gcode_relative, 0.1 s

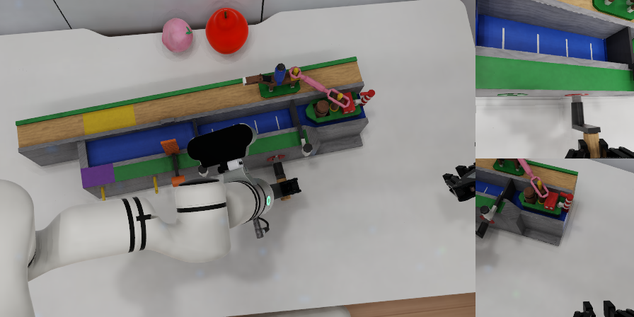R 292 -315 171, 31 14 -94, 41 -91 0, 19. L 319 -50 81, 21 -39 -90, 8 -91 41, 17. Camera 165 48 932, 25 -3 -97, -12 -99 0

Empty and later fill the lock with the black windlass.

T1 G91 G1 X0.0 Y0.0 Z0.0 A0.0 B0.0 C0.0 S18.2
T2 G91 G1 X0.0 Y0.0 Z0.0 A0.0 B0.0 C0.0 S0.0
